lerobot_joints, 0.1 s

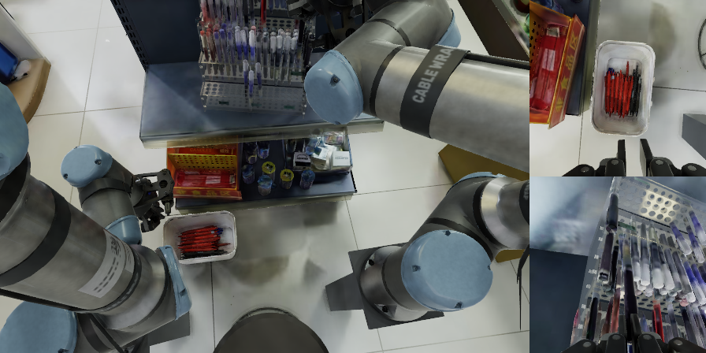R joints -54 -76 -126 -33 73 202, 519 -188 826, 61 8 -79, -14 99 -1, 8. L joints -73 -97 -162 -11 85 104, 261 221 488, 2 -9 -100, -100 -6 -2, 16. Camera -21 -15 1250, 41 -6 -91, -15 -99 0
{"right_j1.pos": -54.2, "right_j2.pos": -76.1, "right_j3.pos": -126.2, "right_j4.pos": -33.2, "right_j5.pos": 73.1, "right_j6.pos": 202.2, "right_grip.pos": 9, "left_j1.pos": -72.7, "left_j2.pos": -97.0, "left_j3.pos": -162.4, "left_j4.pos": -10.7, "left_j5.pos": 84.6, "left_j6.pos": 103.7, "left_grip.pos": 18}

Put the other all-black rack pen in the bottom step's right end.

{"right_j1.pos": -50.7, "right_j2.pos": -71.5, "right_j3.pos": -126.7, "right_j4.pos": -38.2, "right_j5.pos": 70.9, "right_j6.pos": 205.5, "right_grip.pos": 0, "left_j1.pos": -72.7, "left_j2.pos": -97.0, "left_j3.pos": -162.4, "left_j4.pos": -10.7, "left_j5.pos": 84.6, "left_j6.pos": 103.7, "left_grip.pos": 19}
